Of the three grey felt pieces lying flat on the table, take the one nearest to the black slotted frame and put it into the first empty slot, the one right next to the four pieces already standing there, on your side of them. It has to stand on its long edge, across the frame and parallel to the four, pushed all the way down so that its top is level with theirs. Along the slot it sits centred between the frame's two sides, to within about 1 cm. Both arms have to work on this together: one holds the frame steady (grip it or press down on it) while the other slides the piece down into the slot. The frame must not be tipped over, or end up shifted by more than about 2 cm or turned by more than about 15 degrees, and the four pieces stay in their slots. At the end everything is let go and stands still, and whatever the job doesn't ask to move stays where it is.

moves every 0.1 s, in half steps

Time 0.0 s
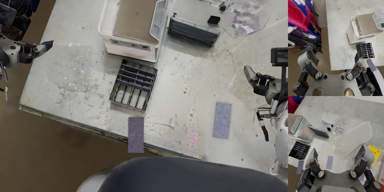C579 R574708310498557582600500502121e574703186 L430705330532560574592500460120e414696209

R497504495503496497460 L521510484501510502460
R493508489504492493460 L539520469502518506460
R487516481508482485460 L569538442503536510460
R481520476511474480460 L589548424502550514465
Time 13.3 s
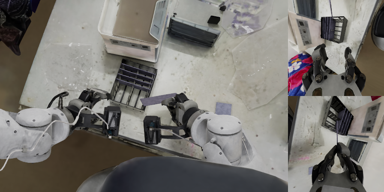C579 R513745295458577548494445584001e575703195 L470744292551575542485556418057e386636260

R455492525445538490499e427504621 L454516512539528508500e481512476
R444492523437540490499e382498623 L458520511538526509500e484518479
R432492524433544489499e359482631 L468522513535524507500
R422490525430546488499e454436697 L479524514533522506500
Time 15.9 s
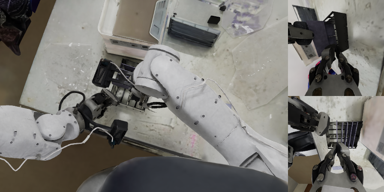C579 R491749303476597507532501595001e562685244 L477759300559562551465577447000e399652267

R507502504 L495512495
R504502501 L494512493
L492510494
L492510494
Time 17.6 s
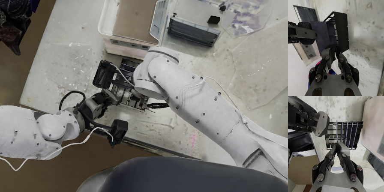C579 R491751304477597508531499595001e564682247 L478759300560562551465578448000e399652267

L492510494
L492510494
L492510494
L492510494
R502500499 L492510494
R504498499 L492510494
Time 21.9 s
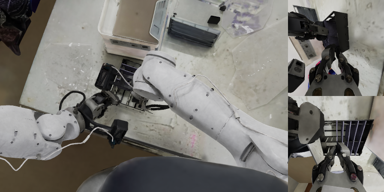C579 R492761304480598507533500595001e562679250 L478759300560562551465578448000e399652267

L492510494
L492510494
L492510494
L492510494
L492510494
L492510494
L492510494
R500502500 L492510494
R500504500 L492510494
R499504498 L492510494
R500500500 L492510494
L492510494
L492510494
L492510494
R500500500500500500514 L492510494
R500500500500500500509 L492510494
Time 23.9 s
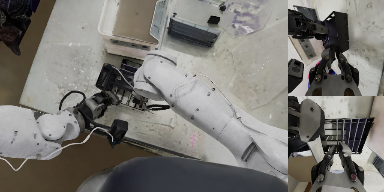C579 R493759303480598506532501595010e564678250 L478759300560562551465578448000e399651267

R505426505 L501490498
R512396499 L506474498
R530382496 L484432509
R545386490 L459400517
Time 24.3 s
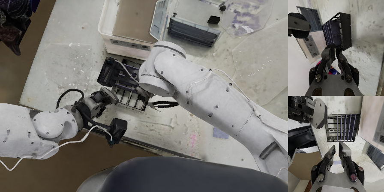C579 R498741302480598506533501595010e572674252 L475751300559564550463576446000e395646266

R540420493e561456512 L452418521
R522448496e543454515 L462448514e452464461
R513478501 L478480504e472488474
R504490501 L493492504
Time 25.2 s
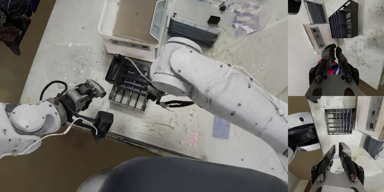C579 R502732301480598507533500595010e580668254 L469742302559563551464576447000e386638260

hold
hold
hold
hold
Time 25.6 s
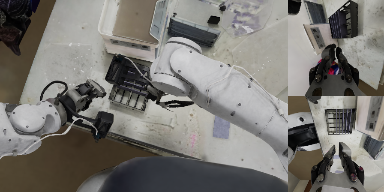C579 R502732301480598507532500595010e580668254 L469742302559563551464576447000e386638260

hold
hold
hold
hold
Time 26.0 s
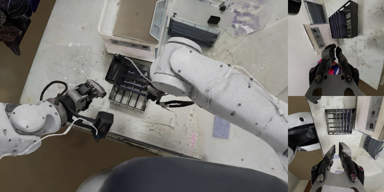C579 R502732301480598507532500595010e580668254 L469742302559563551464577447000e386638260

hold
hold
hold
hold
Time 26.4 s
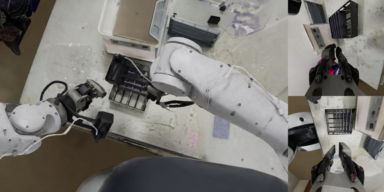C579 R502732301480598507532500595010e580668254 L469742302559563551464577447000e386638260

done
